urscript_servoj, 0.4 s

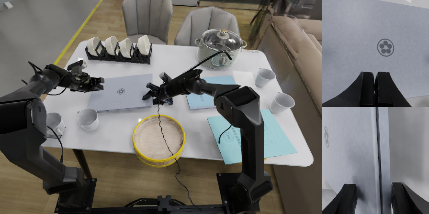R joints 26 124 -85 65 35 -12, 391 61 55, 16 74 -66, 1 -67 -74, 33. L joints 13 97 -64 -44 48 33, 384 281 133, 52 -36 -78, -3 -91 41, 0. Camera -134 1 695, 60 0 -80, 3 -100 2
servoj([0.4587, 2.1572, -1.4910, 1.1270, 0.6129, -0.2048]) # right
rq_move(163) # right
servoj([0.2220, 1.6860, -1.1118, -0.7622, 0.8297, 0.5822]) # left
rq_move(255) # left

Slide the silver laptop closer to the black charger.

servoj([0.4793, 2.1637, -1.4880, 1.0869, 0.5952, -0.1712]) # right
rq_move(119) # right
